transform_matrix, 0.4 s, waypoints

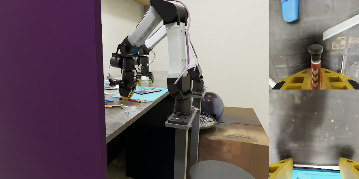R 352 -270 13, -3 -2 -100, -99 -13 3, 59. L 281 150 22, 10 -1 -100, -2 -100 1, 11. Camera -134 961 250, 41 -89 -20, -91 -42 -1
right matrix: 0.133 -0.991 -0.028 0.352 -0.991 -0.133 -0.024 -0.270 0.020 0.031 -0.999 0.013; gripper: 0.059
left matrix: 0.995 -0.019 0.095 0.281 -0.018 -1.000 -0.014 0.150 0.096 0.012 -0.995 0.022; gripper: 0.011

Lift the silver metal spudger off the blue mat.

right matrix: 0.324 -0.946 -0.023 0.339 -0.946 -0.324 -0.020 -0.277 0.011 0.028 -1.000 0.010; gripper: 0.060
left matrix: 0.997 -0.011 0.080 0.279 -0.011 -1.000 -0.007 0.150 0.080 0.006 -0.997 0.017; gripper: 0.000
